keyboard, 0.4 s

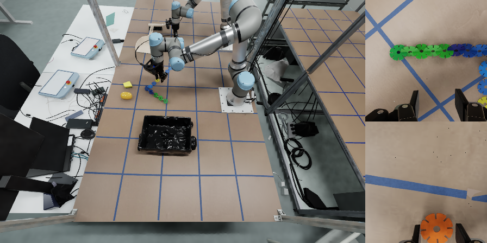R -28 997 1503, 0 100 0, -16 0 99, 43. L -126 843 799, 0 100 0, -81 0 58, 44. Camera 1018, 4 88 48, 100 -5 0

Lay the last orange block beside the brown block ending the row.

R> a1 f4 w1 x1 L> x1
